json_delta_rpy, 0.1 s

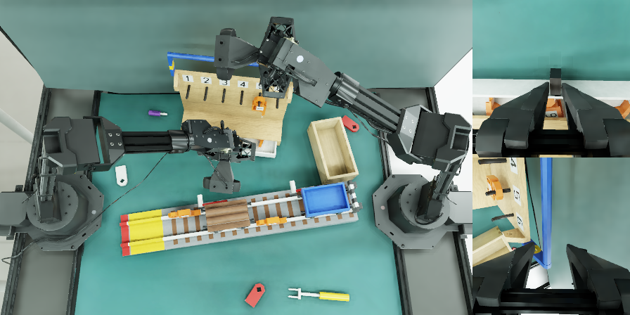R 263 -72 342, 50 -6 -86, 86 -10 51, 33. L 162 31 39, 19 -4 -98, 11 99 -1, 12. Camera -198 26 1035, 33 -2 -94, -1 -100 1

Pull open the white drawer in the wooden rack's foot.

{"right": {"grip": 0.49}, "left": {"position": {"x": -4.6, "y": 0.4, "z": 0.4}, "grip": 0.07}}
